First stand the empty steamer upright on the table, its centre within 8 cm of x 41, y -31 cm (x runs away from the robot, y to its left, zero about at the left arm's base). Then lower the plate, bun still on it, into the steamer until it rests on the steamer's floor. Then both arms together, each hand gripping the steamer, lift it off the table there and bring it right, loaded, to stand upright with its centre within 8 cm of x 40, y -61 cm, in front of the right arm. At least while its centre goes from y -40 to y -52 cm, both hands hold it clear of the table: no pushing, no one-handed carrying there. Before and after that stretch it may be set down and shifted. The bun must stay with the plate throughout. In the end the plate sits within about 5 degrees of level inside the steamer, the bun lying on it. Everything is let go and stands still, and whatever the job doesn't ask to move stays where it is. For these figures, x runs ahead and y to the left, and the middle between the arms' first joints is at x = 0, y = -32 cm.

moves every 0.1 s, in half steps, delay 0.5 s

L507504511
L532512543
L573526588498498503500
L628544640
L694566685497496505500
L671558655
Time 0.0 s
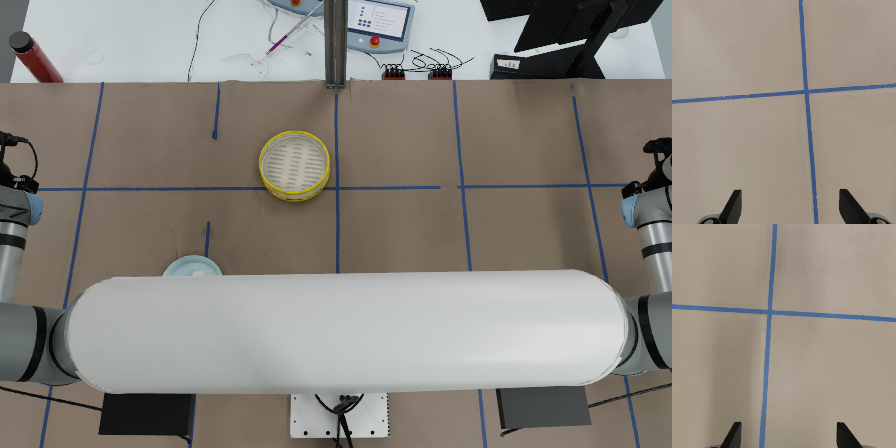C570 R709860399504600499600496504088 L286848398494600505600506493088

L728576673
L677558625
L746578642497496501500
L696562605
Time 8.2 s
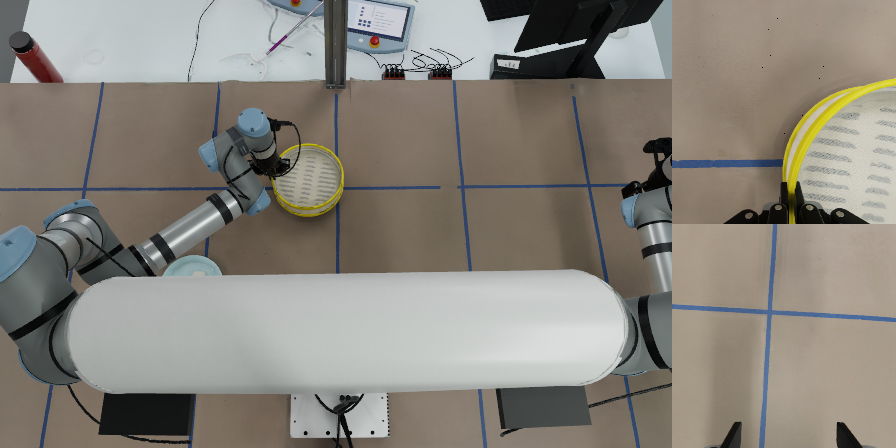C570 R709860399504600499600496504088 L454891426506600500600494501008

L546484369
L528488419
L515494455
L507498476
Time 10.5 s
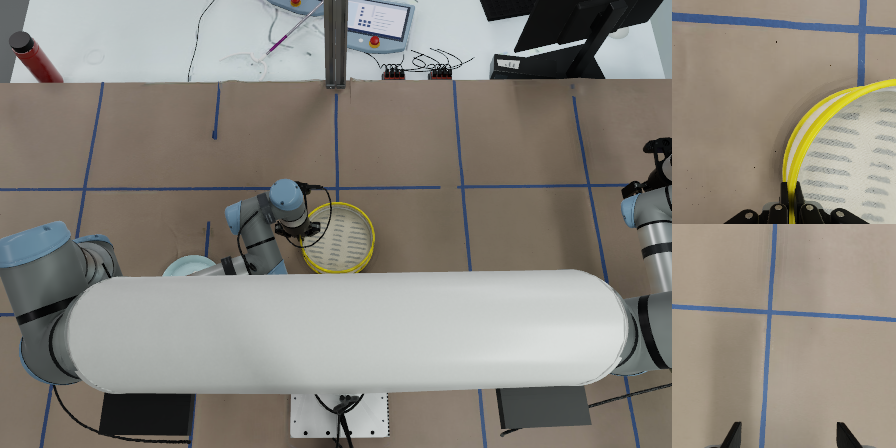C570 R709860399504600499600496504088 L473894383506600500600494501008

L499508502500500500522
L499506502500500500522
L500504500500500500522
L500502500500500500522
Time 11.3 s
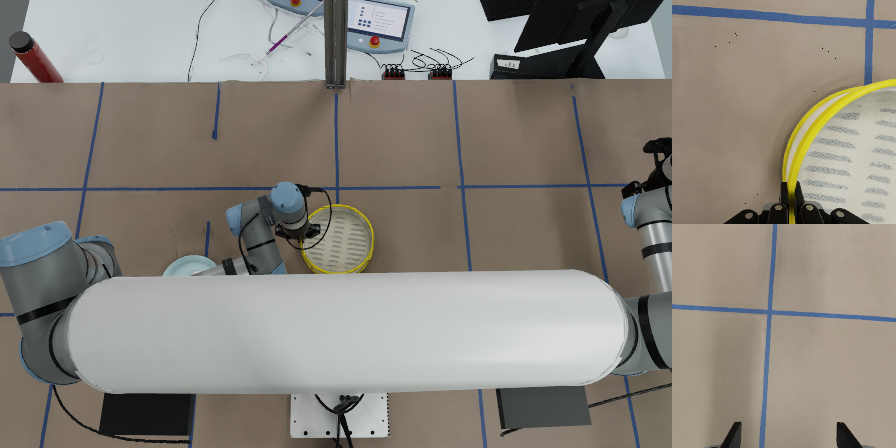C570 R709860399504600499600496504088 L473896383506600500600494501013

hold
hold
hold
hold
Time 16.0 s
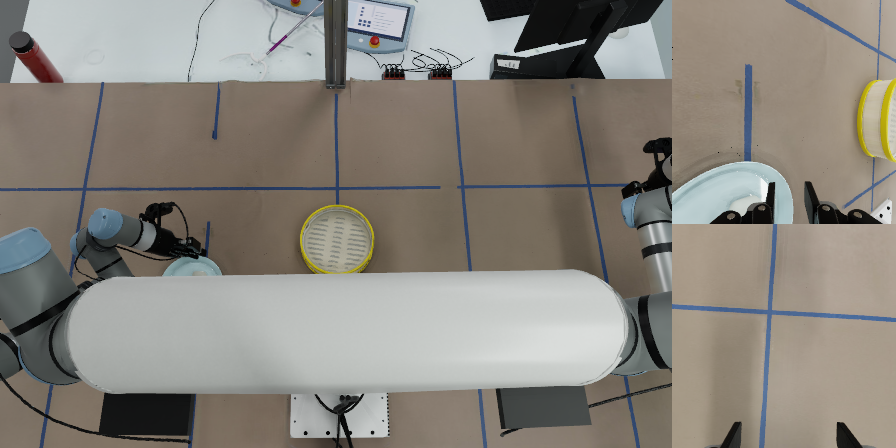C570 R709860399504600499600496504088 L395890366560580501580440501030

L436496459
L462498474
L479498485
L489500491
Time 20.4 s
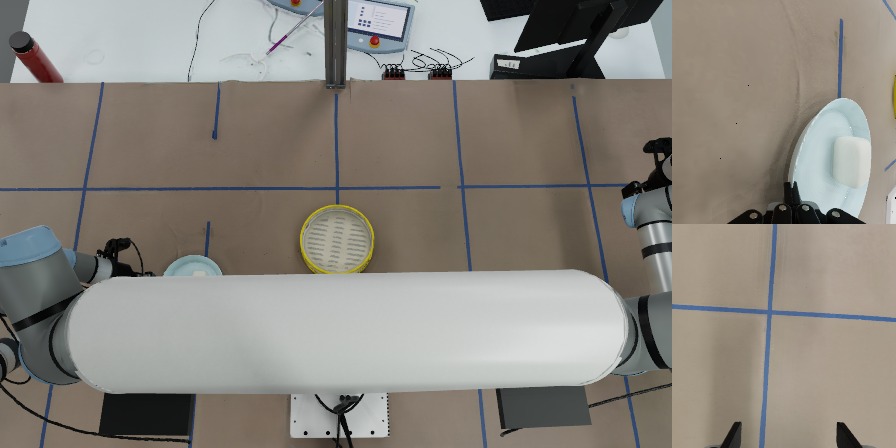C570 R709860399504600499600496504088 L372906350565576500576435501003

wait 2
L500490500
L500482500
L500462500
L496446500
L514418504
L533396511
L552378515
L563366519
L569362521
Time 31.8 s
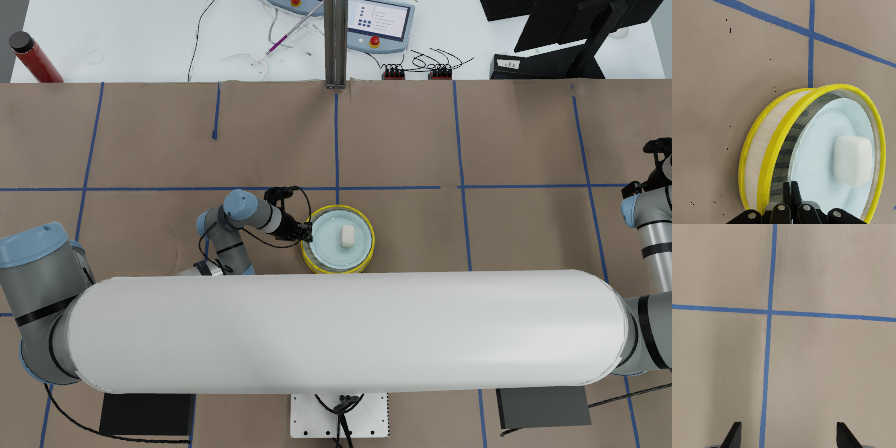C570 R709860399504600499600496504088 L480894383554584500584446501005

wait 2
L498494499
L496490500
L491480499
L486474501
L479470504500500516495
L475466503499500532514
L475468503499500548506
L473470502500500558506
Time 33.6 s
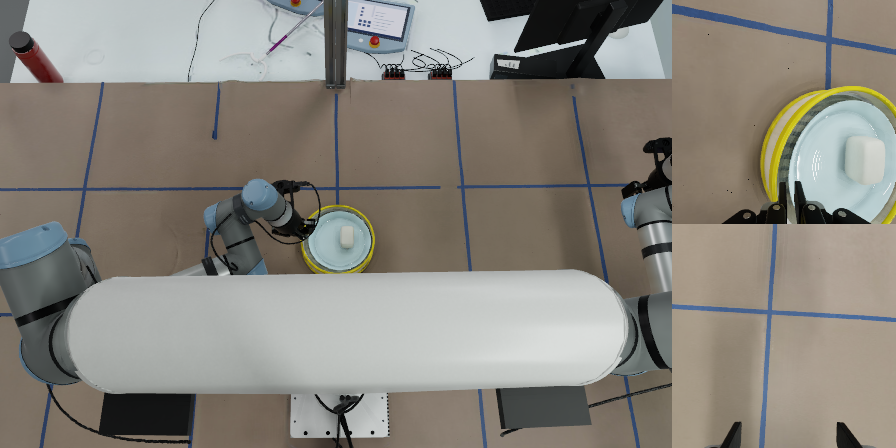C570 R709860399504600499600496504088 L475888383526597500597474501015

L496500500499500521505
L497500501500500512500
L497500501500500507500
hold
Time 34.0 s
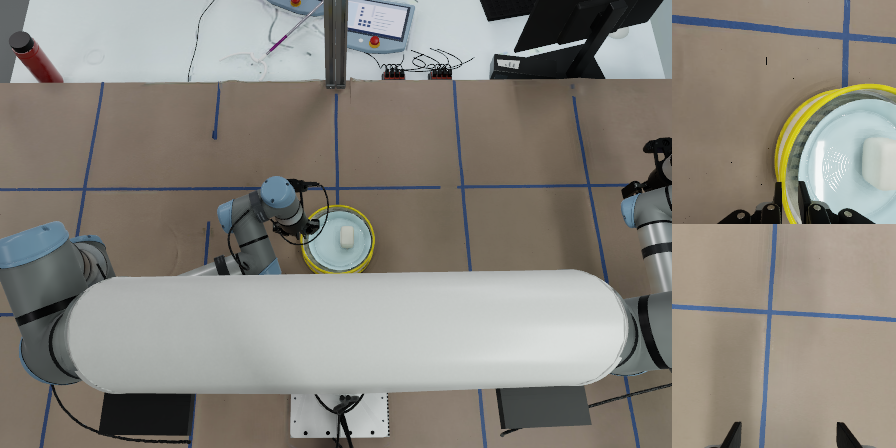C570 R709860399504600499600496504088 L473887382507600500600493501026

hold
hold
hold
hold
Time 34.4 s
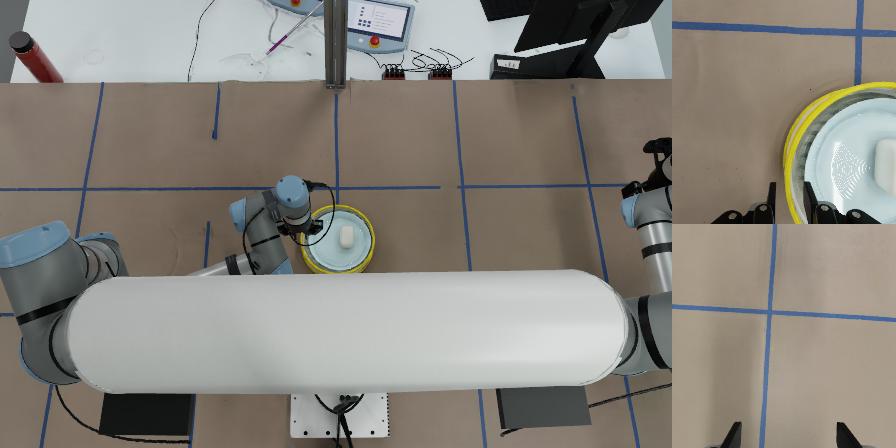C570 R709860399504600499600496504088 L473887382501600500600499501029

hold
hold
R491502506
R469506524499500497500
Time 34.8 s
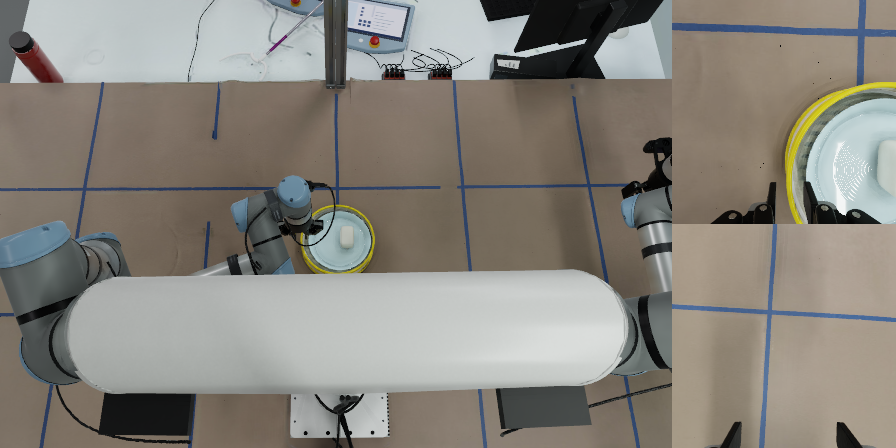C570 R709860399504600499600496504088 L473887382499600500600501501029

R431512549499500495500
R381522577496498491500
R323534603497498489500
R261548617497498486500
R297542592499498490500
R250554589500498488500
R309540560500498493500
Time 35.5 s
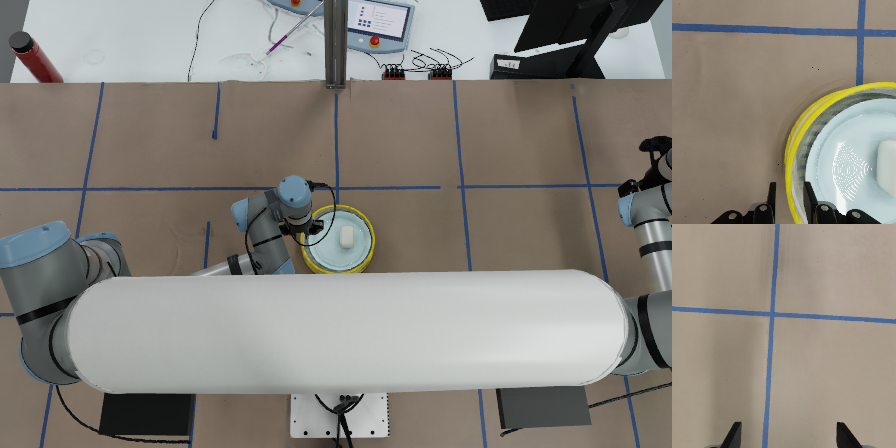C570 R702861404506600498600494504088 L473887382500600500600500501029

R250554557502498492500
R304542538
R231556531
R288544519
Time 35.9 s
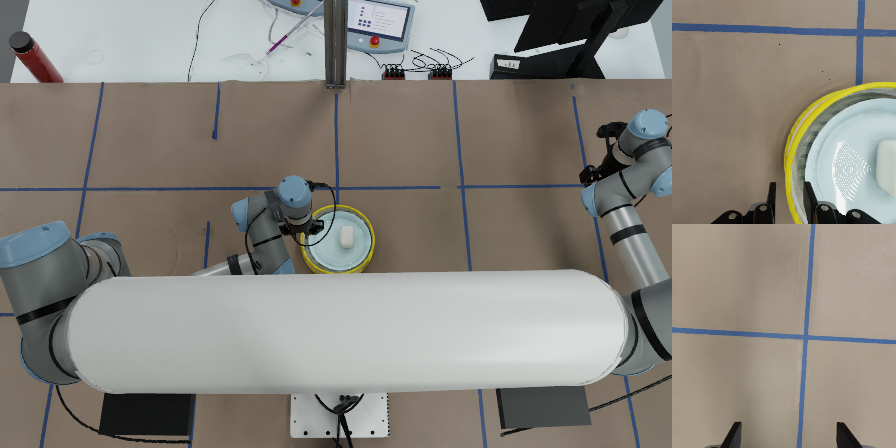C570 R680866415510599497599490505088 L473887382500600500600500501029

R215558503504498500500
R276544496
R206556472505500503500
R269542473
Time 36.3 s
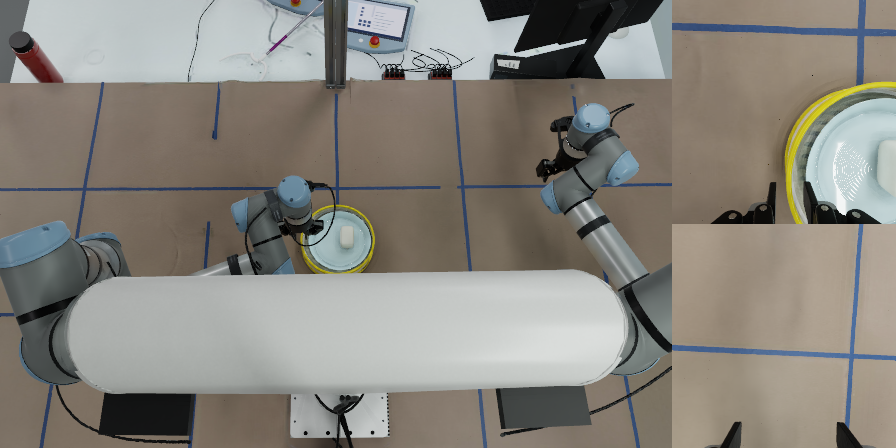C570 R653872421514599498599487506088 L473887382500600500600500501029

R205550443503502507500
R271536450
R214540416502502508500
R280528430502500508500
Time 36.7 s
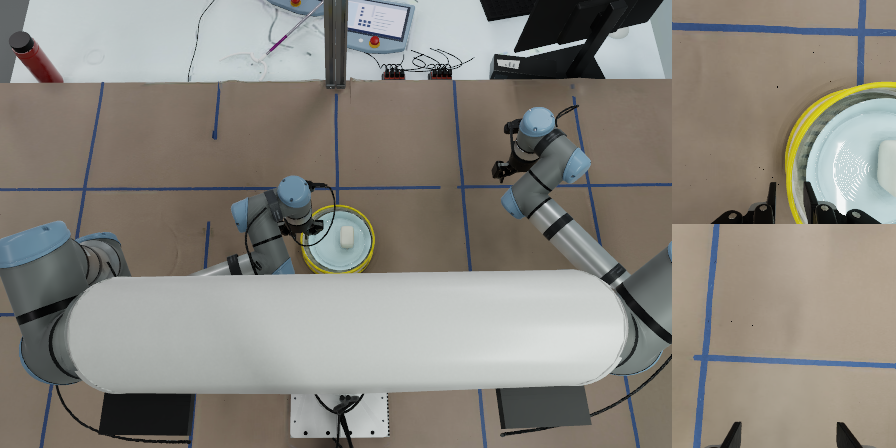C570 R623878422514599499599486506088 L473887382499600500600501501029

R233530397501502510500
R299520416502502508500
R262518387500504512500
R321512410501502510500
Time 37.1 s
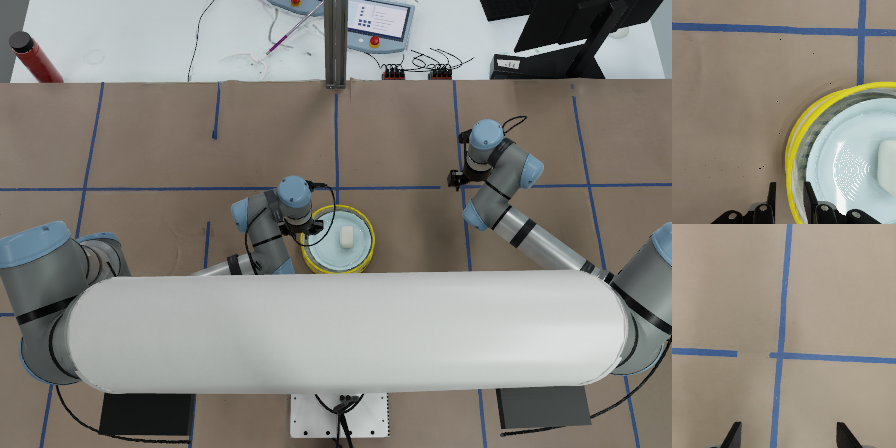C570 R588884415511599501599489505088 L473887382499600500600501501029

R296508386500504512500
R293504375499504513500
R301500373497506512500
R336498392498504511500
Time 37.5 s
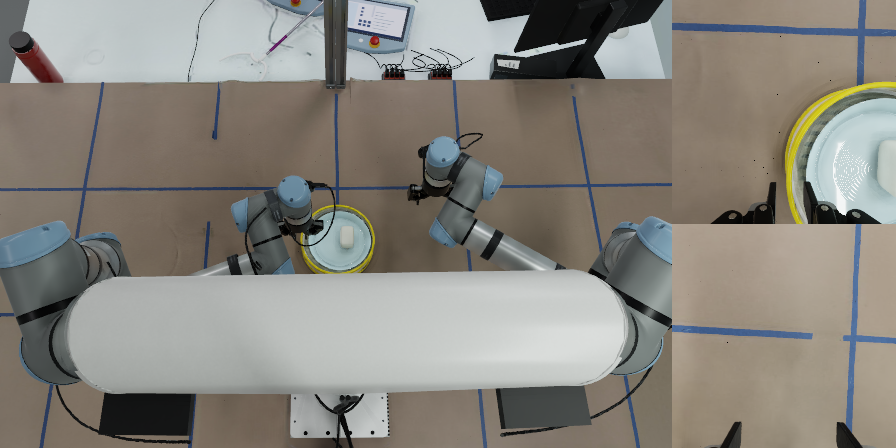C570 R560887404507600501600493504088 L473887382499600500600501501029

R389496424498504508500
R433496452
R464498474
R482498487
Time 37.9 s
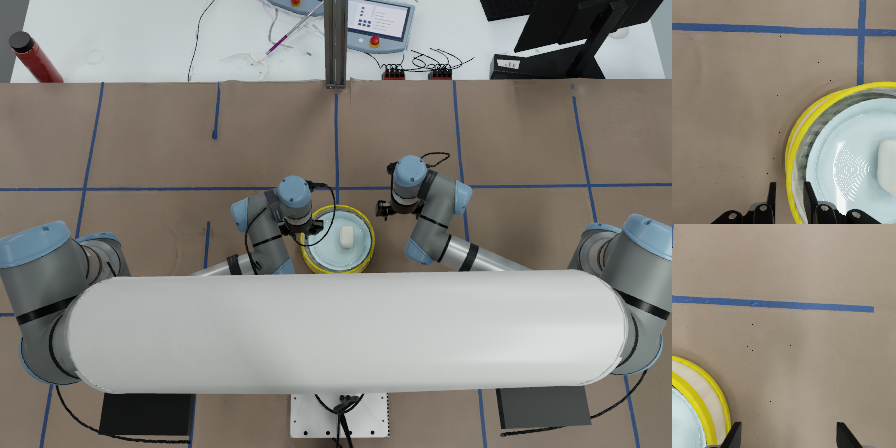C570 R539888393503600501600497502088 L473887382499600500600501501029

R490498494
R495498497
hold
hold
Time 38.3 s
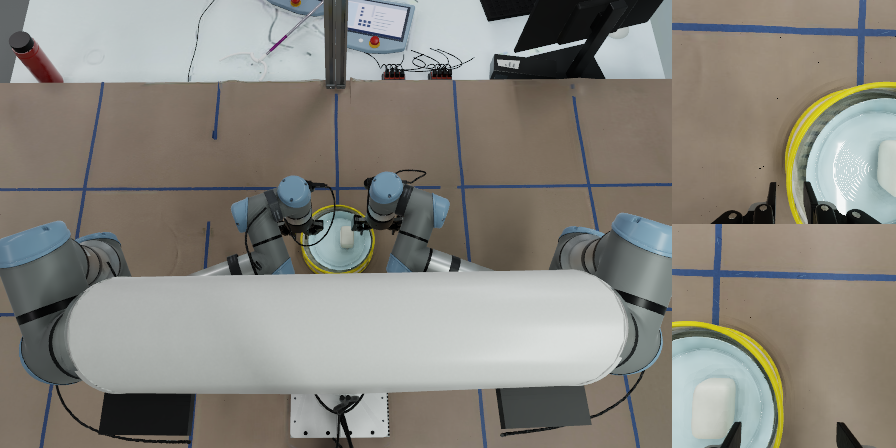C570 R527888384500600500600500501088 L473887382499600500600501501029

hold
hold
hold
hold
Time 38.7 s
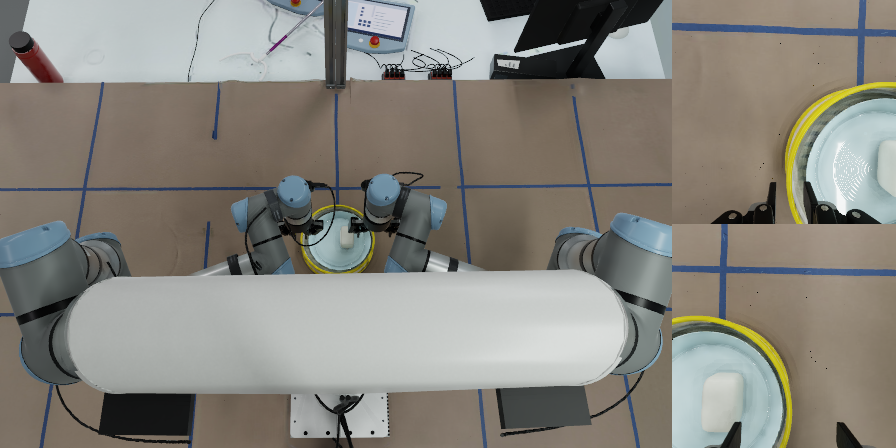C570 R525888383500600500600500501088 L473887382499600500600501501029

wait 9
R501512498500500500460 L500512500
R499522497500500500460 L500522500
R499526497500500500460 L500526500
R500532496 L501532498
R500532496500498500460 L499534497
R499528497500498500467 L499528497
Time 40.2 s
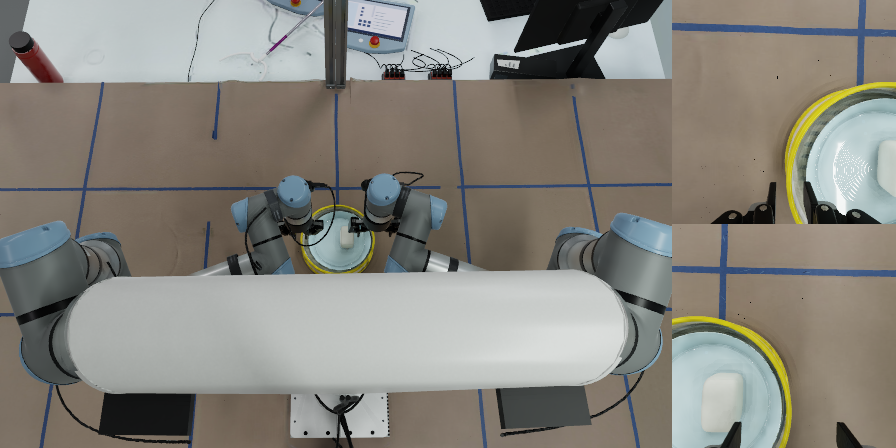C570 R526888383500600500600500501088 L473887382500600500600500501029

R499524497500500500480 L498526496
R499524497500500500480 L498526496
R499520497500500500487 L498524496
R499518497 L498522496
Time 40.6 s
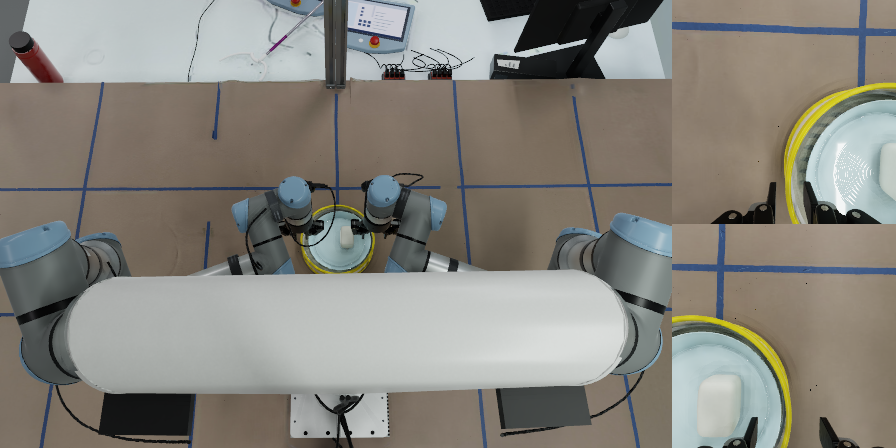C570 R526891383500600500600500501048 L473890383500600500600500501029

R499514497 L498518496
R499512497 L498514496
R498510496500500500486 L496512495500500500485
R498506496500500500486 L496508495500500500485
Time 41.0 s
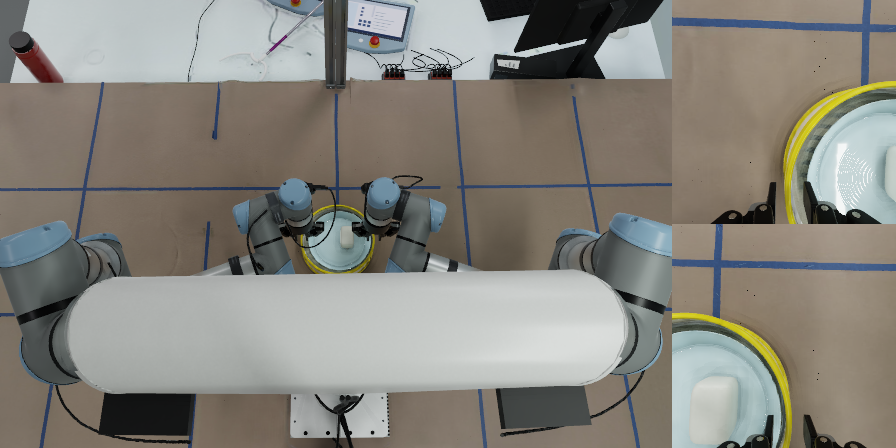C570 R526894383500600500600500501028 L473893383500600500600500501029

R498504496500500500486 L497506498500500500485
R499504497 L497504498
R499504497501500498495 L498502499500500500494
hold
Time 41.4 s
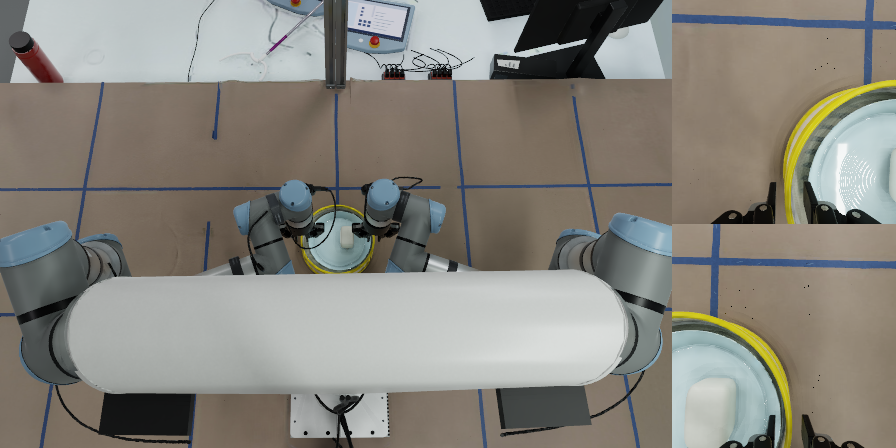C570 R526895383500600500600500501028 L473894383500600500600500501029

hold
hold
hold
hold
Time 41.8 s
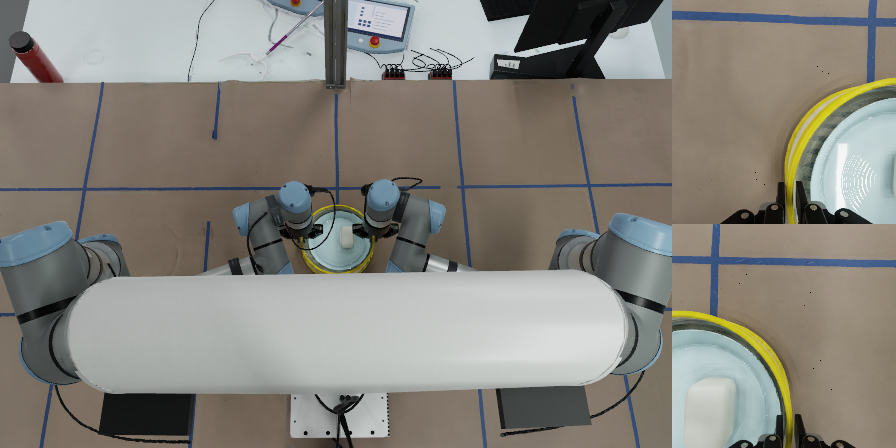C570 R526895383500600500600500501014 L473895382500600500600500501014

R497498501
R497496501
R497496501499500502486 L502498501500500500486
R499496502499500502486 L502496501500500500486
